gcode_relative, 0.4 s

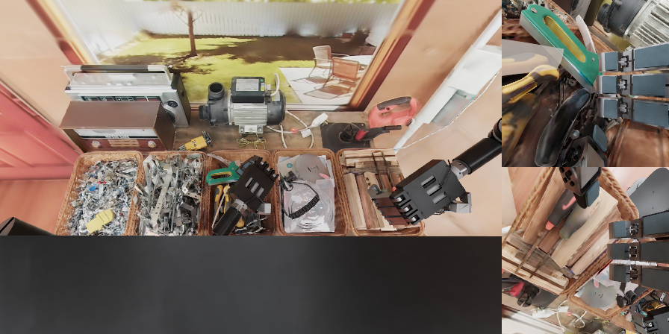R 274 -453 169, 42 -7 -90, -6 -100 5, 44, tips -113 -63 132, -110 -112 131, -86 -132 133, -63 -152 126. L 389 -12 31, 30 39 -87, 94 0 33, 18, tips -113 74 124, -93 92 122, -70 111 123, -48 130 116. Base. Head 0 63. Camera 42 0 864, 45 -1 -89, 0 -100 1

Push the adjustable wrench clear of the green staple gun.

T1 G91 G1 X0.0 Y0.0 Z0.0 A0.0 B0.0 C0.0 S43.9
T2 G91 G1 X-0.4 Y3.6 Z0.0 A0.0 B0.0 C0.0 S17.7
